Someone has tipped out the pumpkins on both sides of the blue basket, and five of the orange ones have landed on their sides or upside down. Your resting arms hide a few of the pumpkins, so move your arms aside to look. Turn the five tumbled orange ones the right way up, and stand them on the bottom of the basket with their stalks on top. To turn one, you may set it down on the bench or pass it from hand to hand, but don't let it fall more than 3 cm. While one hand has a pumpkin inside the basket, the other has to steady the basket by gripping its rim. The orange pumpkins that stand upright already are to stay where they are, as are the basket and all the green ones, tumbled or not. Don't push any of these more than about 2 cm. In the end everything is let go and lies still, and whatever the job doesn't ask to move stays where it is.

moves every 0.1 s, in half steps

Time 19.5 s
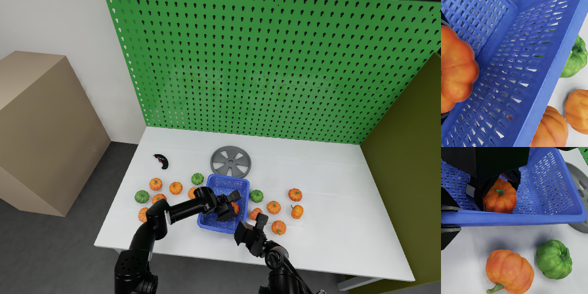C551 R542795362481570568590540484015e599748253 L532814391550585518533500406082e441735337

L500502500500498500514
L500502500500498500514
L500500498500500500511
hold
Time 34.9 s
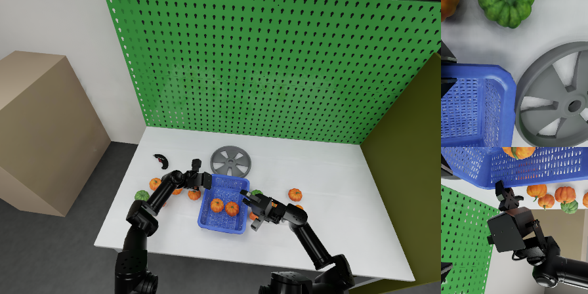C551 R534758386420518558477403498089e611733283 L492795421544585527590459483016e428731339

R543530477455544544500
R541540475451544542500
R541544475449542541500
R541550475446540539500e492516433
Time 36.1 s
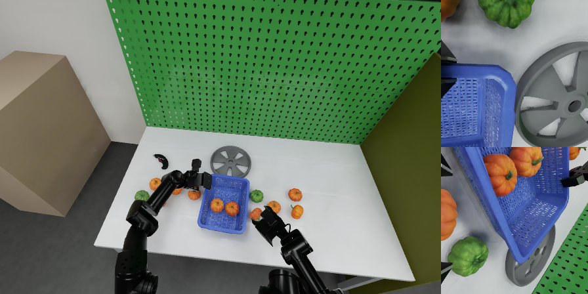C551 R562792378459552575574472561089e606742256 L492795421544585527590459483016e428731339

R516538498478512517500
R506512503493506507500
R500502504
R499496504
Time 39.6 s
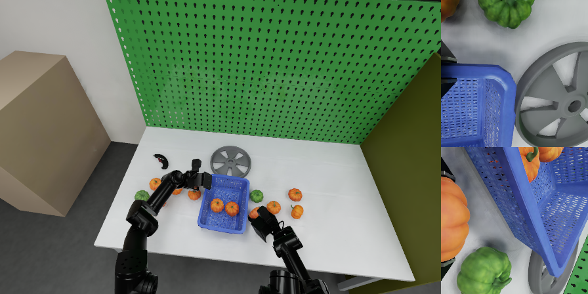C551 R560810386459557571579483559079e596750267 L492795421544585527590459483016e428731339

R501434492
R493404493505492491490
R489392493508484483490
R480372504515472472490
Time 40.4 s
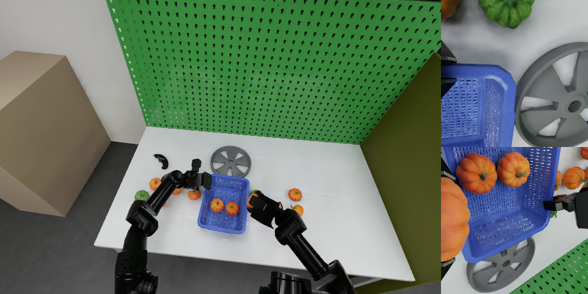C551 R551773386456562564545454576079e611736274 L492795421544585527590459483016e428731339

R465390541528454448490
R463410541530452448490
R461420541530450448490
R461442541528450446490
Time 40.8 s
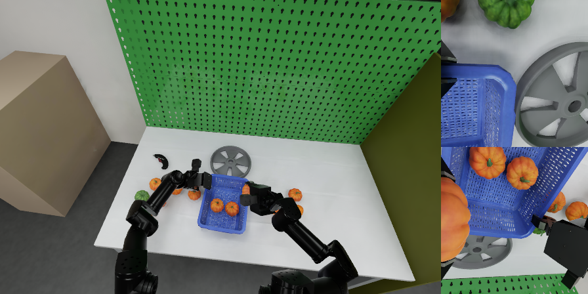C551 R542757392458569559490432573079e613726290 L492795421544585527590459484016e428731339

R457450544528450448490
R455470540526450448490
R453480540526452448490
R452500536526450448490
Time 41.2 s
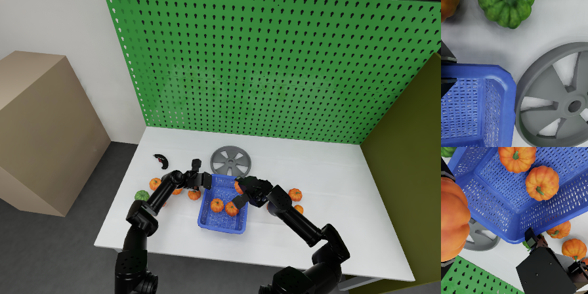C551 R534755398464574557447434553079e609721302 L492795421544585527590459484016e428731339

R450512536526450450490
R452540534524450451490
R448558535524450451490
R450584532522452451490
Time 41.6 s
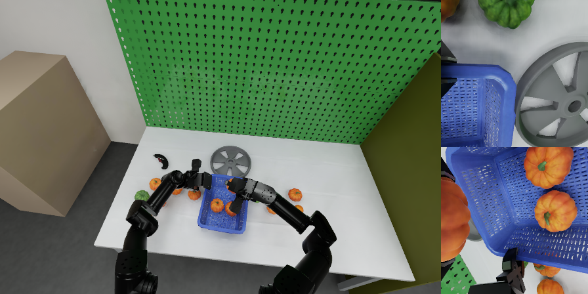C551 R525767405472577558410458512079e599718315 L492795421544585527590459484016e428731339

R447598531520454453490
R453604530515464462490
R454602532513472472490
R460594535506484485490
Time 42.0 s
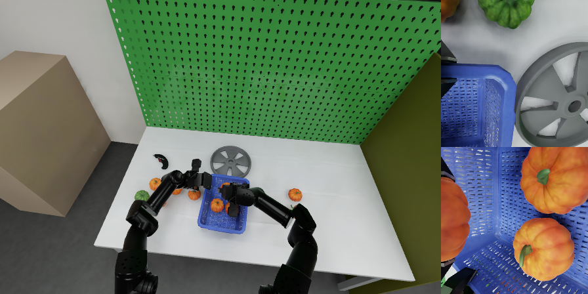C551 R518786410478576561403480489079e588720323 L492795421544585527590459484016e428731339

R464588533501492494490
R469580530
R471578526
R472566522
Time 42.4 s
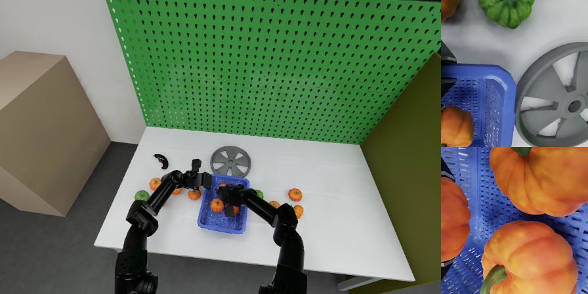C551 R514804418478576561402483486079e572725327 L492795421544585527590459484016e428731339

R474556519
R477542513
R483532510
R485520506
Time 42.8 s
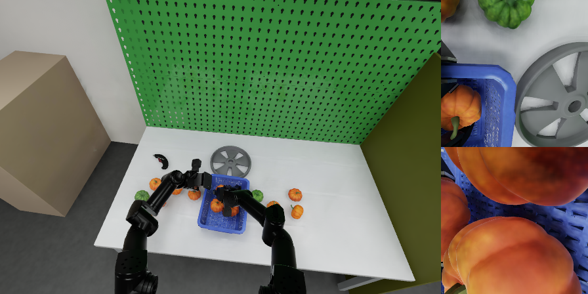C551 R511812421478577560402483485079e562727328 L492795421544585527590459484016e428731339

R490512503
R492506499
R496502499
hold
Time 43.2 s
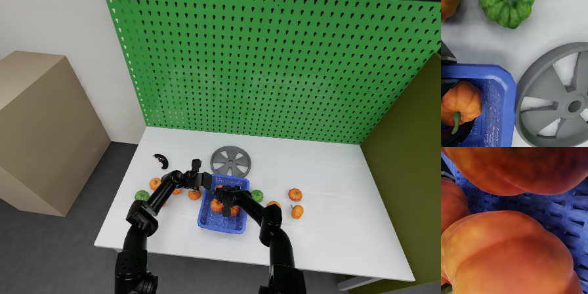C551 R510813422478577560403483485079e560727328 L492795421544585527590459484016e428731339

hold
R498502498500498500514
R498502500500498500514
R500500500500500500512
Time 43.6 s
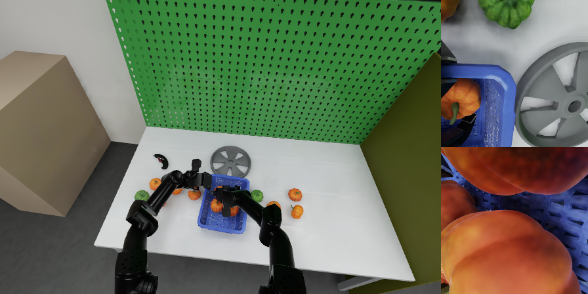C551 R510814422477576560403483485087e559727328 L492795421544585527590459484016e428731339

hold
hold
hold
hold
R504496498
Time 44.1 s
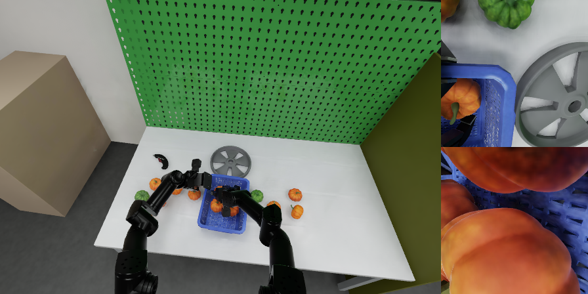C551 R510813421477576560403483485091e559727328 L492795421544585527590459484016e428731339

R503490496
R508470487
R514450480
R525418473
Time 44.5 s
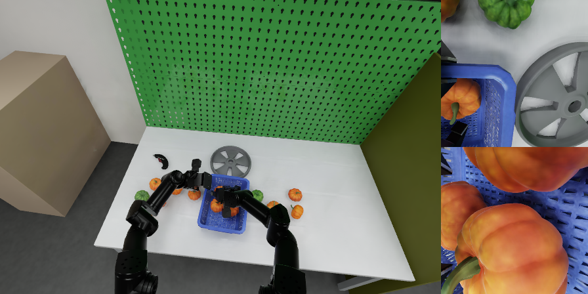C551 R510807417477577560403483485091e569726327 L492795421544585527590459484016e428731339

R536398465
R554394461501508506500
R570404459497518510500
R598434462493534523500
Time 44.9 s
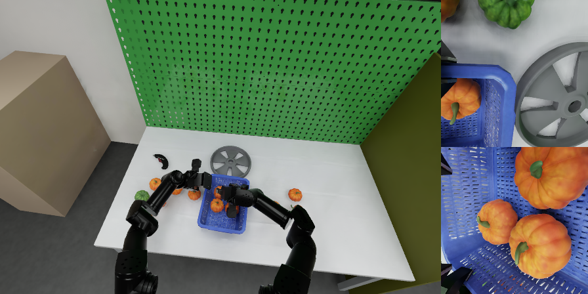C551 R519786409477576561403476493091e589722321 L492795421544585527590459484016e428731339

R616462462488546534500
R640494457483556538500
R644508456481560543500
R646518456479562543500
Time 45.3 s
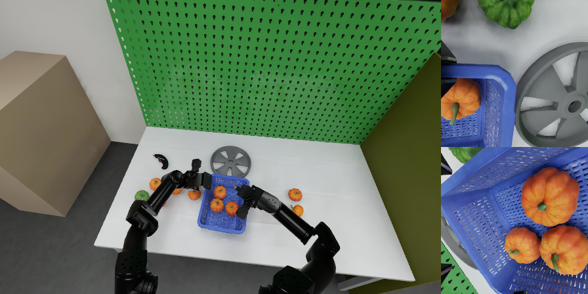C551 R544781403478575562420450532091e606724304 L492795421544585527590459484016e428731339

R643524454479562543500
R639526453481562545500
R639528453481560545500
R639532451479560543500
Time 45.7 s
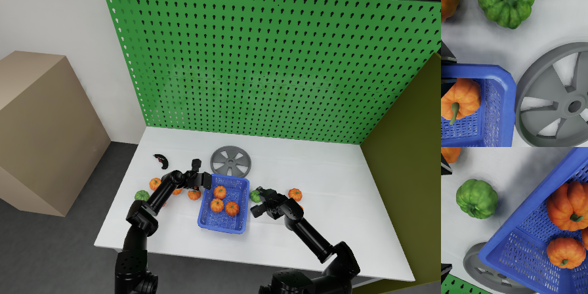C551 R570783396479576562462435566091e616723287 L492795421544585527590459484016e428731339

R639532453479562543500
R635534453479562543500
R638538455479560543500
R638542455481560543500
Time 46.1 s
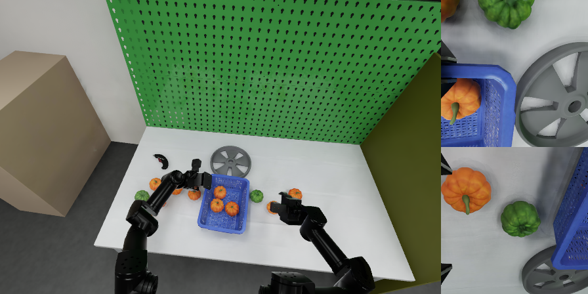C551 R596788389480577561515441579091e621719276 L492795421544585527590459484016e428731339

R638544455481562543500
R624546457481556541500
R612544462483552538500
R579532474489538528500
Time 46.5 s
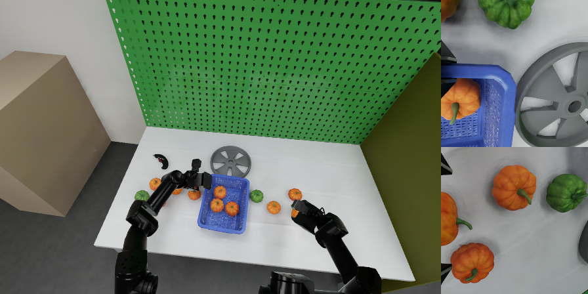C551 R620795383481578560559460570091e622718272 L492795421544585527590459484016e428731339

R550524482492524517500
R519514492495510509500
R506506497
hold
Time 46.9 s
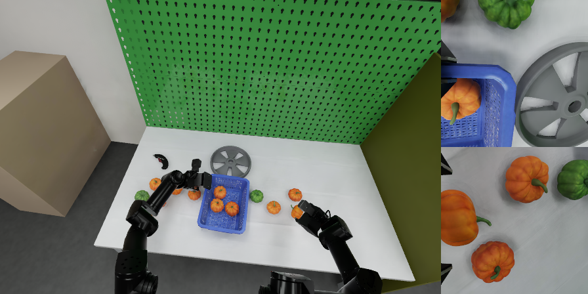C551 R625797381482579559566466567091e622719272 L492795421544585527590459484016e428731339

hold
hold
R497510506500500500516 L502500498500500500540
R497522510500500500516 L502500498500500500540
R496542521500500500512 L502498500500500500540
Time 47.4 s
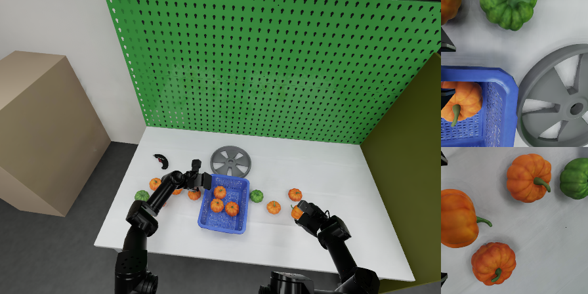C551 R625800382482579558566466567105e620722273 L491796421543586527590460484047e428732339

R495556529 L504494501500500498540
R492558533 L504494501500500498540
R490554537 L504494503502500500540
R492540531 L504494501502500500528
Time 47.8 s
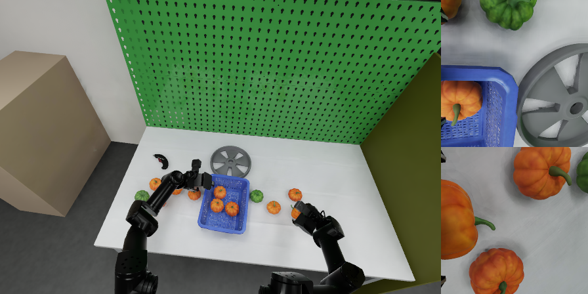C551 R626811386482579558566466567107e614729281 L491796421544586527590459484094e428732339

R491526523 L502496502500500500514
R494510515 L500500500500500500505
R497502506
R499498504
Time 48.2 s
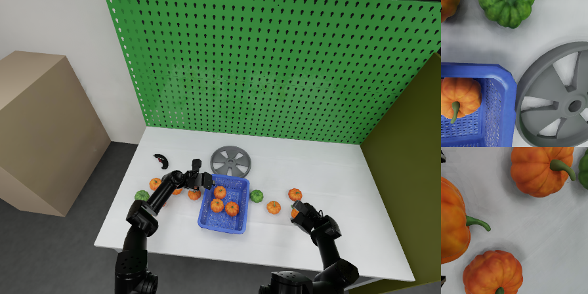C551 R625814389482579559566466567107e611732285 L492795421544586527590459483108e428731339

hold
hold
hold
R498500500500498500460
R500500500500500500460
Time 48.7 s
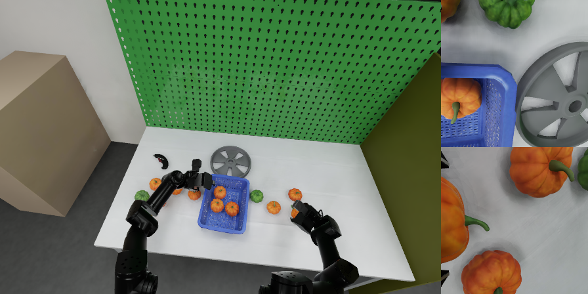C551 R625814389481579559566466567091e611732285 L492795421544586527590459483108e428732339

R500500500500500500460
R500500500500500500460
R500500498500500500460
R500500498500500500460
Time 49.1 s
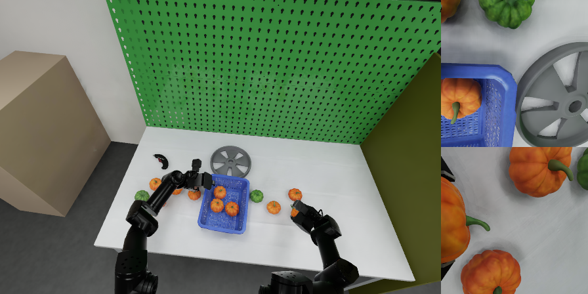C551 R625814389481579559566466567080e611732285 L492795421544586527590459483108e428732339

R500500500500500500460
R502492498 L496490499
R502484498 L492480497
R497460494 L491464489500502498500
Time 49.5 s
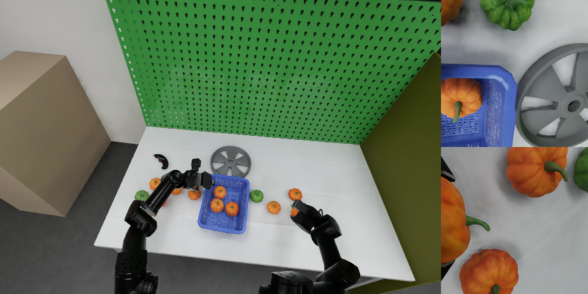C551 R624813389481579559566466567080e612731284 L491793421543586527590460483108e427732338

R494444487 L492452483500504498500
R474428481505496505490 L507446473498508500500
R457426475507494509490 L520444465498514500500
R425434477512488517490 L539446457500518498500
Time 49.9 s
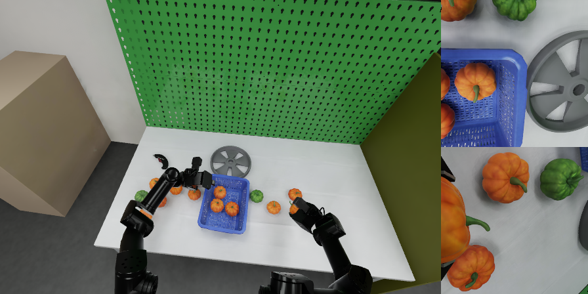C551 R616797387475574562566466567079e619725275 L493783414545586522589460478108e423731338

R403444478515484522490 L547450454500518498500
R385454480518484528490 L554454451498520498500
R377456485520482530490 L554456449498522498500
R371458486520482532490 L554452451500522500500
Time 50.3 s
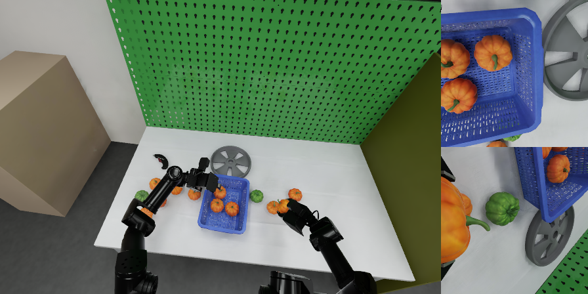C551 R593786385454558567564469570079e620724269 L502774404548587515585459467108e425731338

R372456488520482532490 L554452451500522500500
R368454488520482534490 L556452449500522498500
R368452490520482534490 L554452451498522500500
R366450492520482534490 L556452451498522500500
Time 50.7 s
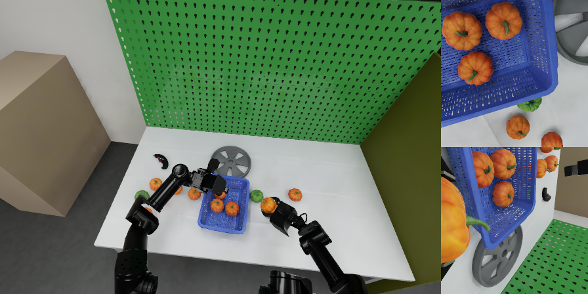C551 R567776383435535567561472574079e616730268 L513765393550587506579458455108e429729340

R366448492520482534490 L556452451500520500500
R366448492522480534490 L552454451500520500500e516470518
R364448492522480534490 L554454449500522500500e517462522
R379450497520484532490 L547458458500520502500
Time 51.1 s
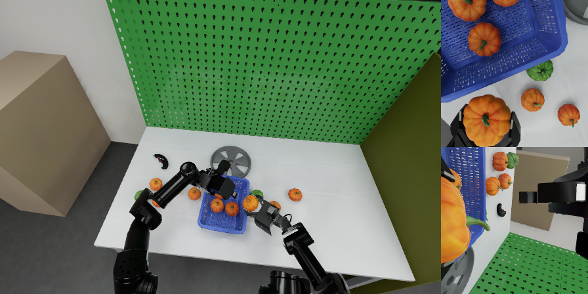C551 R542766381421510561557474578079e607741270 L523757383550586497572457446108e433724344

R391452497518486528490 L542462463500518500500
R423464499513490521490 L531472474500512500500
R446474501510492513490e459532513 L520480483502508500500
R474486503505496505490e474518505 L511490493e499480508
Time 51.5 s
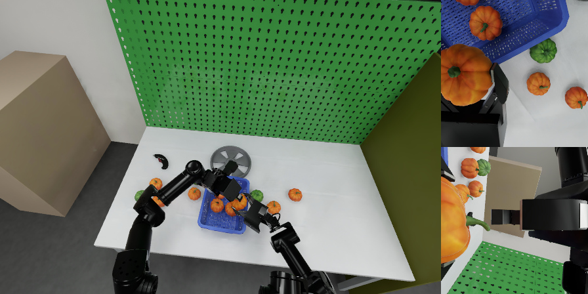C551 R529761381417496556555475580079e599748273 L528753378550586493568456441108e436721345

R490492501 L505494495e495484507
L498498502
hold
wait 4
L504506500
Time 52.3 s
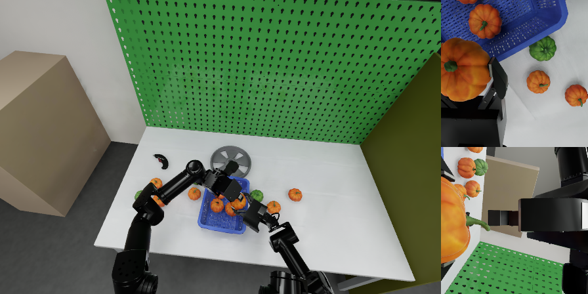C551 R527760381417495555555475580079e598749273 L529752378550586493567457440108e436719346

L508514501
L518530498
L526544495
L527548491e516506498
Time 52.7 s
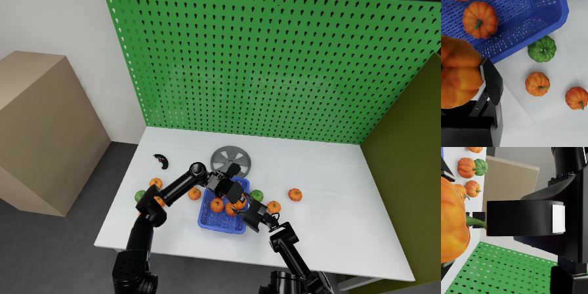C551 R527760381417495555555475580079e598749273 L532758378550586494567457439108e439721345

L527546491e512500501
L516534496
L512522497
L508510497
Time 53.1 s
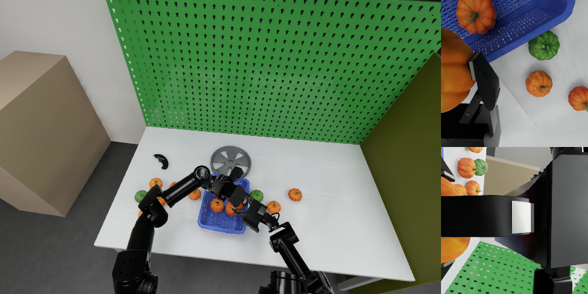C551 R527760381417495555555475580079e598749273 L535764377550586494567457439108e440722345

L504506498
L502502498
hold
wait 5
L502500500498500500462
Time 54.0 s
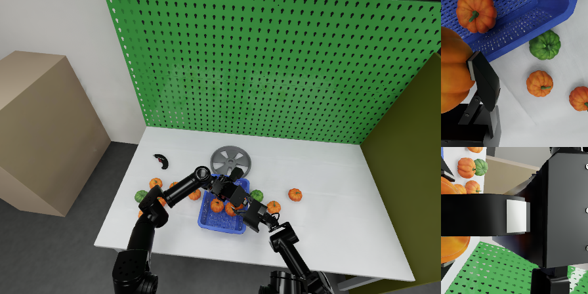C551 R527760381417495555555475580079e598749273 L536765377550586494567457440108e440722345

L502500500498500500462
L500500502500500500469
L498498502502500500488
L500498500500500500490
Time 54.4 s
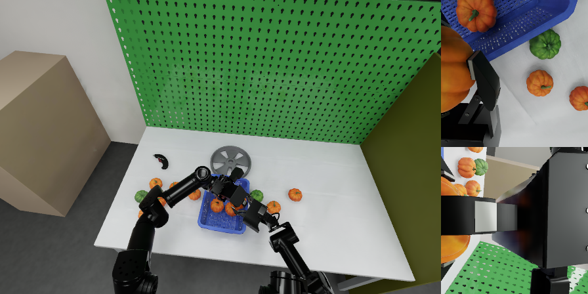C551 R528760381417495555555475580079e598749273 L536765377550586493567456440081e441722345

L500500500500500500490
L500500500500500500490
hold
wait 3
R500500500500500500521
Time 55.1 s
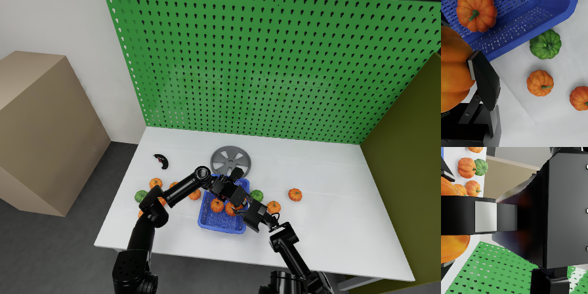C551 R528760381417495555555475580080e598749273 L536765377550586493567456440081e441722345

R500500500500500500521
R500500500500500500518
R500500502500500500506
hold
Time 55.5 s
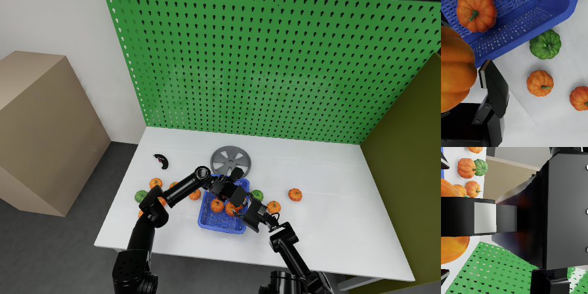C551 R527760381417495555555475580099e598749273 L536765377550586493567457440081e441722345

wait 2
R504500500 L498498500
R506500497
R521502489498502500500 L492494501500498502490
R536506481 L484490502499496504490
R546518482484510500500 L464504498496486513490
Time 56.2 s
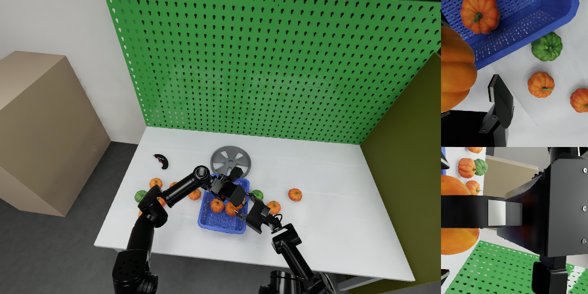C551 R532760379418495557556477579099e600747271 L534763377548588494570458442081e438722345

R549526490470518500500 L445522495494476521490e451506494
R545534505452526500500 L422554485492462533490e436518486
R538542517441530499500 L405576479489452544490
R529540523437532500500 L414576472487458538490
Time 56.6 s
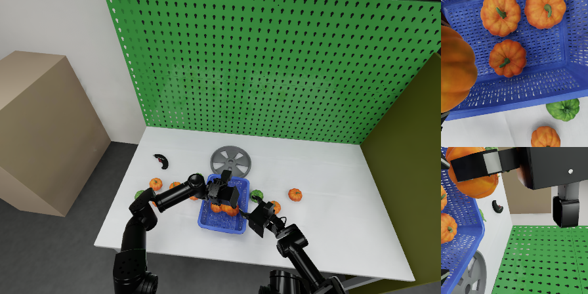C551 R539766382429514569569501572099e607742266 L520771376529596500589472465081e429725343

R527538527436534500500 L430566472488464532490
R526530531437534500500 L455542481493478521490e472490499
R527524537439534499500 L476524485495490511490e479472509
R523520539440534501500 L484508500501496506490
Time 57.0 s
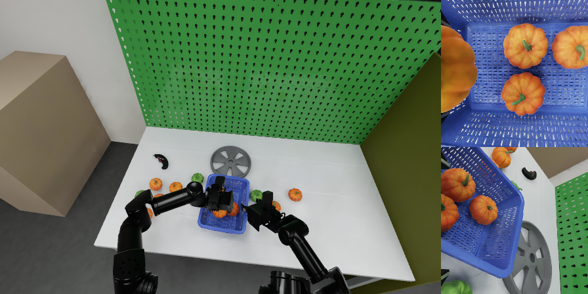C551 R547778387450553568587532538099e607740274 L510780372514599498597485483081e424725342

R521518544440534503500 L494500503
R518516546442534503500e434526605 Le496470513
R514516549442534503500e425518612 Le494464515
R495522545453528508500 L495498505
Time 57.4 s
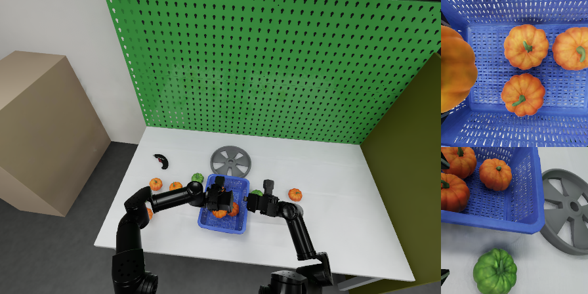C551 R553785393466579552592539502099e598743290 L510780372515599497598485484081e423721343

R487528544463522507500 L496500502
R484538534478512503500
R477538529490506503500 Le497466512
R482530518 Le498460514
